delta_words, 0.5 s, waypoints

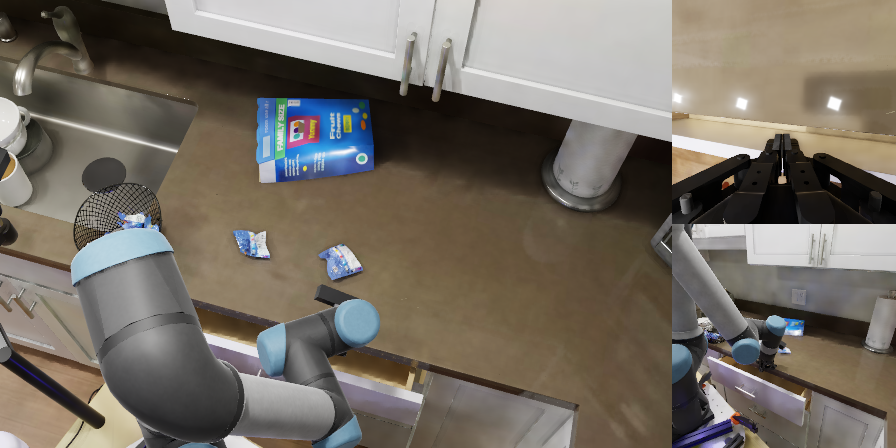R -56 1376 536, -32 92 23, 91 37 -21, 1. Camera 1371, 0 86 51, 100 0 0

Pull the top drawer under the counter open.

R left 5 down 40 near 5 tipnear 2 tipright 1 close 1
